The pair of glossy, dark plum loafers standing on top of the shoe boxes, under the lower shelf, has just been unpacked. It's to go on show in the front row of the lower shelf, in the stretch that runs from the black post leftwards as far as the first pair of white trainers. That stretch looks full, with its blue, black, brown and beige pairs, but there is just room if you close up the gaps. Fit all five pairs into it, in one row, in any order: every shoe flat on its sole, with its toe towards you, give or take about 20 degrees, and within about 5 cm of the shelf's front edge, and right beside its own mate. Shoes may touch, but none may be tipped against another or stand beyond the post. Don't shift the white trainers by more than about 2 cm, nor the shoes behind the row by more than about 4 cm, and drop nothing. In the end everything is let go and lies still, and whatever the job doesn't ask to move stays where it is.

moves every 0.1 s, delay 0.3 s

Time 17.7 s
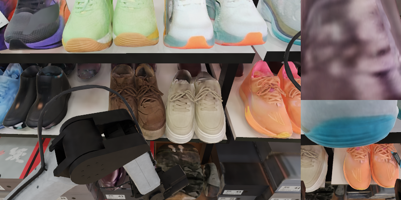C543 R584559334502555583600502497098 L487674339480571567596502527064

L499487472500503501490
L501478455501506501490
L507471447502508499490
L505468447503509497490
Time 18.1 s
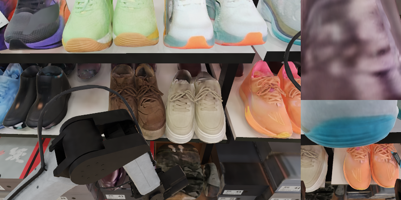C543 R584559334502555583600502497098 L487674338480572567596502526064

L498468450504508495490
L478471454503508498490
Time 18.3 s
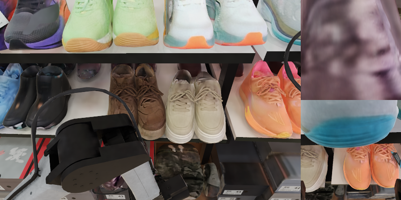C543 R584559334502555583600502497098 L488671330483572567598503521064

L462474456502508500490
L448474460502509504490
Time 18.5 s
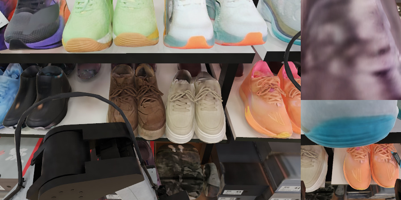C543 R584559334502555583600502497098 L491665318492572569599498513064

L442473463502509507490
L441467475503506508490
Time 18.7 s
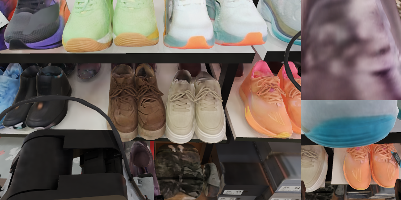C543 R584559334502555583600502497098 L486660310497572569600498507064

L439462485504504509490
L435456498505501511490
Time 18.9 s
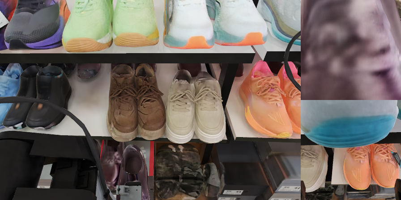C543 R584559334502555583600502497098 L477656303500573569600499501064

L431453505506500513490
L434449510507500515490
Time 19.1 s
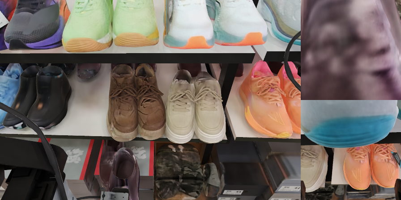C543 R584559334502555583600502497098 L472652299502573569600500497064

L438447512507501515490
L454444518508504513490
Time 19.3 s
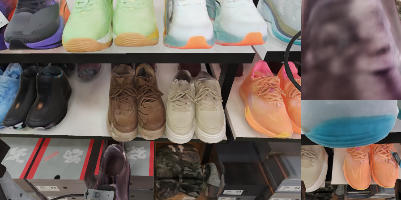C543 R584559334502555583600502497098 L464644298503573569600499497064

L465443522508506512490
L481449538511508508490
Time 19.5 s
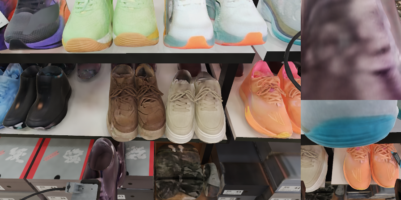C543 R584559334502555583600502497098 L458636298504573569600497497063

L499454549512509503490
L507463568515509501490
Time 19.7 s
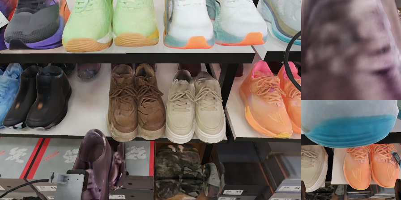C543 R584559334502555583600502497098 L454627300507572569600494497063

L513471579515510501490
L514479585514510501490
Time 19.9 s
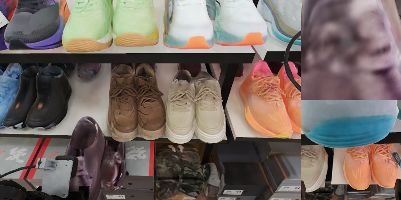C543 R584559334502555583600502497098 L449617308507568573600492498063

L518480587513512500490
L523484587512513497490
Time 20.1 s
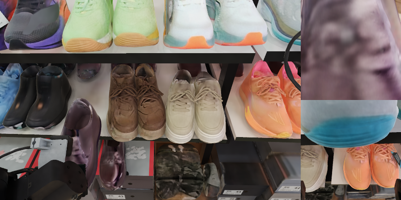C543 R584559334502555583600502497098 L447614316505564577600492500063

L526482589511512495490
L530475594514511492490
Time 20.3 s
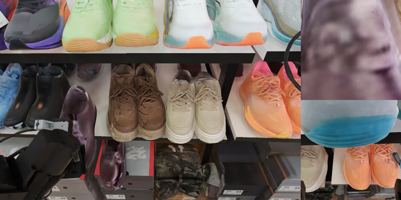C543 R584559334502555583600502497098 L443615328499563577600498503063

L531474598515510491490
L528480587513508491490
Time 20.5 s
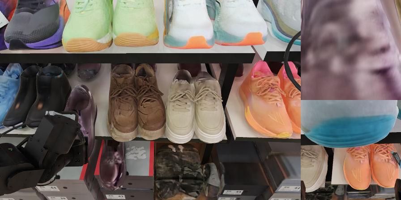C543 R584559334502555583600502497098 L440620338495567574600504503063

L524488575510507492490
L521496554505507493490
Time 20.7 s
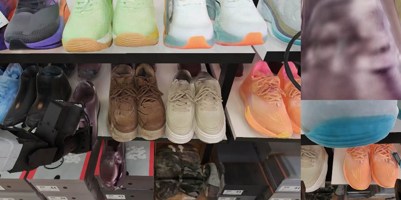C543 R584559334502555583600502497098 L441622349495568573600505502063

L520501541502506493490
L518503525500506494490
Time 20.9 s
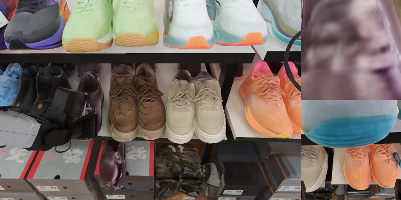C543 R584559334502555583600502497098 L442623360495568573600505502063

L515505514499506495490
L514501511501506495490
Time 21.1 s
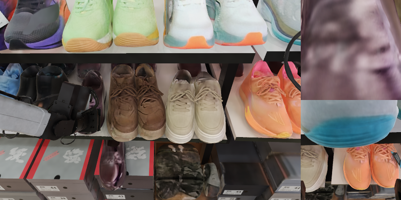C543 R584559334502555583600502497098 L443625366496569572600505502063

L514500511502505495490
L514499511502505495490
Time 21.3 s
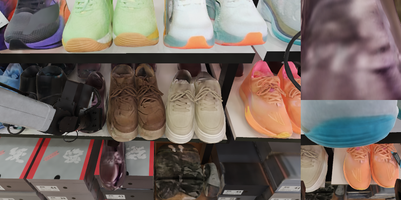C543 R584559334502555583600502497098 L443627368496571570600505501063

L514499511502505495490
L514499511502505495490
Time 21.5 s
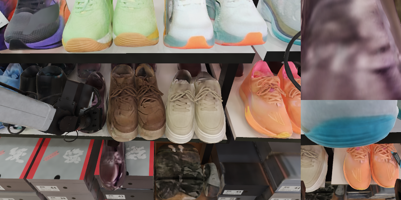C543 R584559334502555583600502497098 L443628368496572570600505501063

L514499511502505495490
L513499509502505495490
L511499506501505495490
L510498504501505496490
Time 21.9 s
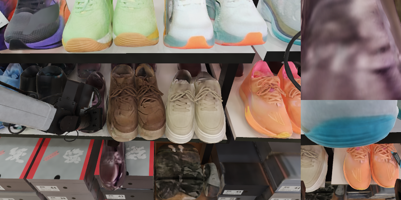C543 R584559334502555583600502497098 L443628368496571570600505501063

L509498502501504497490
L507498502501503499490
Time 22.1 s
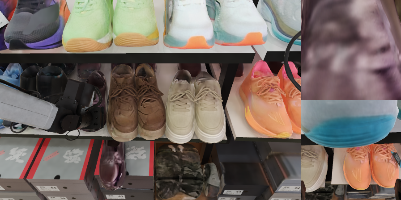C543 R584559334502555583600502497098 L444628370497571570600504501063

L505498501
L504498500
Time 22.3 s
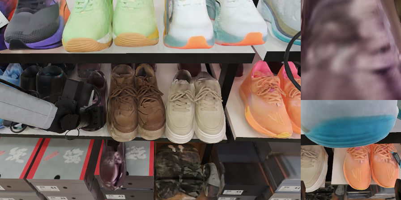C543 R584559334502555583600502497098 L444628370499571570600502500063

L502498500
L501498500
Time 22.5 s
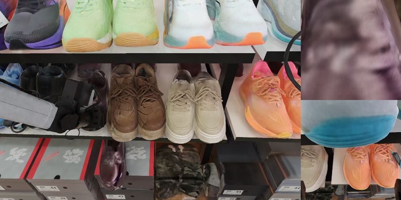C543 R584559334502555583600502497098 L445628371500571570600501499063

L500498500
L500498500
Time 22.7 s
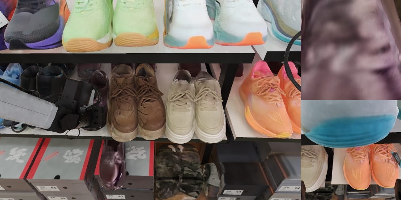C543 R584559334502555583600502497098 L445628371501571570600501498063

L499498501
L498498501
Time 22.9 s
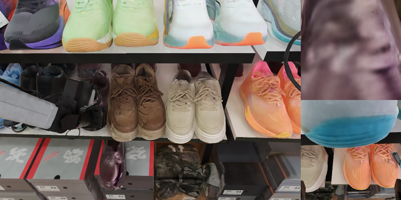C543 R584559334502555583600502497098 L446628370502571570600501497063

L498498501
L498498501
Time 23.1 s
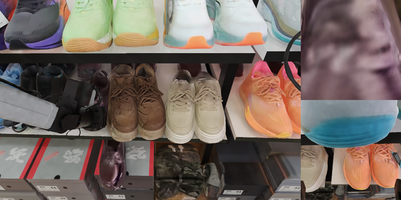C543 R584559334502555583600502497098 L446628370502571570600501497063

L498498501
L498498501
L498499501
L498498501
L498503501502499500490
L498507501504499500490
L498507501504499500490
L498507500504499500490
L497504499503499500517
